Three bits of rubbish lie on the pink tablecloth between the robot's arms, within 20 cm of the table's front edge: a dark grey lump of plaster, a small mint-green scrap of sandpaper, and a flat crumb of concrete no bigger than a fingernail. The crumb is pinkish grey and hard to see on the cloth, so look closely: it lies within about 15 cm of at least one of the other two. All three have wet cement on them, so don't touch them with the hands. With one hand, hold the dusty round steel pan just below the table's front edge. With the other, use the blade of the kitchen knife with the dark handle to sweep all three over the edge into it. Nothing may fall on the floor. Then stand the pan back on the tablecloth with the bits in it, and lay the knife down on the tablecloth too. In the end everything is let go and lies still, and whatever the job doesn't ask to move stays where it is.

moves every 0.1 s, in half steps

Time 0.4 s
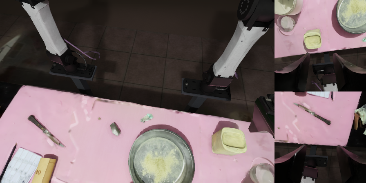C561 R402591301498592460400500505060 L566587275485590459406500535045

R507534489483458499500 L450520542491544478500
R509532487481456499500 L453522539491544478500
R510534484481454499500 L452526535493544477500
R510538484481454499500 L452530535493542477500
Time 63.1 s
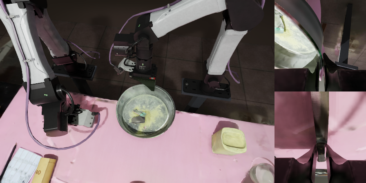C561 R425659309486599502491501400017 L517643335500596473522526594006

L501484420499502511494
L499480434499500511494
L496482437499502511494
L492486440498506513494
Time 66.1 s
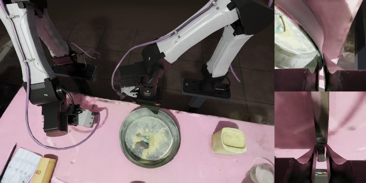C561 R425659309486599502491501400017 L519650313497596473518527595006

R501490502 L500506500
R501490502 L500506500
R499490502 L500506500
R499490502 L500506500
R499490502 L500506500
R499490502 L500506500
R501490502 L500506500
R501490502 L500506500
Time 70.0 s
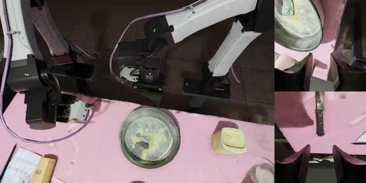C561 R424640309485599502490501400044 L520633318497596472517529594035

hold
hold
hold
hold
hold
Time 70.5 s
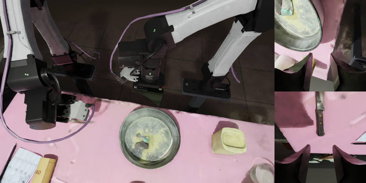C561 R424640309485599502490501400044 L520633318497596472517528595035

hold
hold
hold
hold
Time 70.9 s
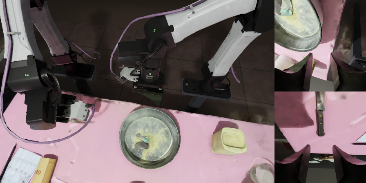C561 R424640309485599503490501400044 L520633318497596473517528595035

hold
hold
hold
hold
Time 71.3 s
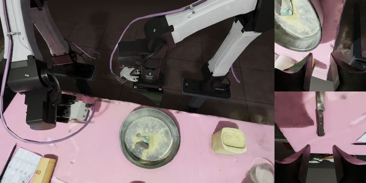C561 R424640309485599503490502401044 L520633318497596473517528595035

hold
hold
hold
hold
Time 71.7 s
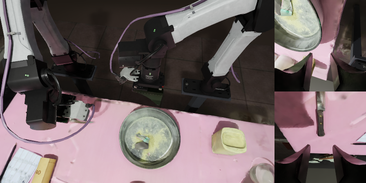C561 R424640309485599503490502401044 L520633318497596473517528595035

done
